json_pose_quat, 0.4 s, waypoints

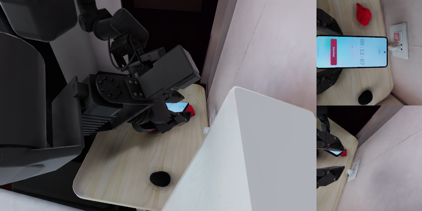R 419 -192 249, 44 70 -56, 54 -71 -45, 35. L 319 -42 85, 51 -27 -82, -26 -95 16, 75. Camera 427 -499 553, -15 70 -69, 98 22 0
{"right": {"position": [0.419, -0.192, 0.249], "rotation": [0.333, -0.864, -0.186, -0.327], "gripper": 0.035}, "left": {"position": [0.319, -0.042, 0.085], "rotation": [0.114, 0.948, -0.103, 0.279], "gripper": 0.075}}

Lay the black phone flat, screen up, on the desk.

{"right": {"rotation": [0.333, -0.865, -0.186, -0.327], "gripper": 0.036}, "left": {"position": [0.272, 0.018, 0.057], "rotation": [0.022, 0.987, -0.036, 0.153], "gripper": 0.034}}
